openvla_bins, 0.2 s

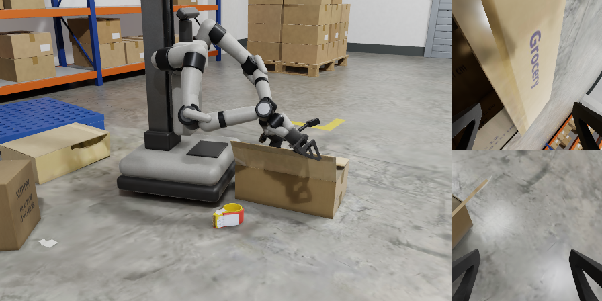R 328 22 1550, 73 67 10, 8 7 -99, 89. L 288 -13 1906, 65 50 58, 38 -87 32, 89. Base. Camera 877, 0 -94 -34

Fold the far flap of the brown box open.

128 128 128 128 128 128 253 131 141 154 131 128 130 253 128 128 128
